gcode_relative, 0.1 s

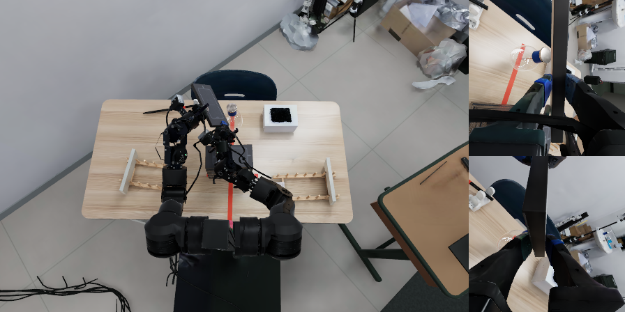R 426 32 260, 97 12 -22, 24 -65 72, 13. L 464 92 302, 72 -38 -58, 24 -65 72, 13. Camera -37 -37 1210, 33 1 -94, 1 -100 -1

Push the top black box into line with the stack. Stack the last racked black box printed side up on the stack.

T1 G91 G1 X0.3 Y-0.3 Z0.1 A0.0 B0.0 C-0.2 S0.0
T2 G91 G1 X0.0 Y0.0 Z0.0 A0.0 B0.0 C0.0 S0.0
